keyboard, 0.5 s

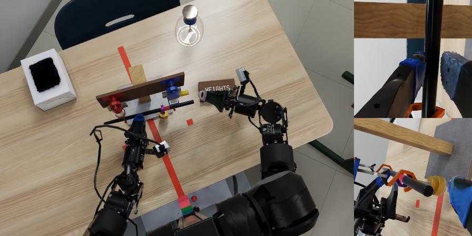R 79 964 303, -93 19 31, 29 91 30, 70. L -103 1003 245, 11 16 98, 5 98 -17, 11. Camera 1105, 0 97 23, 100 0 0

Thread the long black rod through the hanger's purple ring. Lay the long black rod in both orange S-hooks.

L> a1 f1 s1 z19
